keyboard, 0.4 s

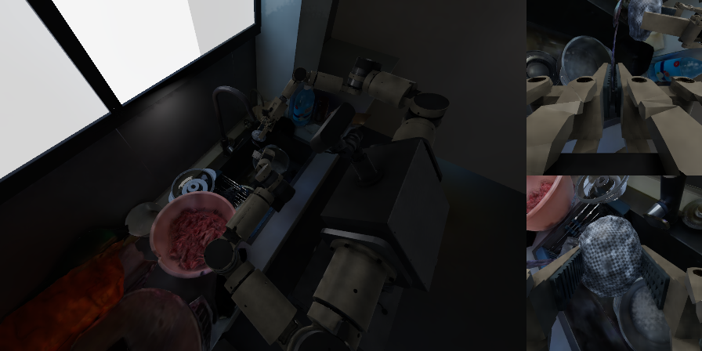R -17 744 725, -56 69 -45, -26 37 89, 46. L 14 730 591, 4 65 76, 43 -70 58, 3. Camera 1132, 0 84 55, 100 0 0

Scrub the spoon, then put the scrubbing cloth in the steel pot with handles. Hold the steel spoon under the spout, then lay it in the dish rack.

R> a6 f10 s12 x46 L> x3
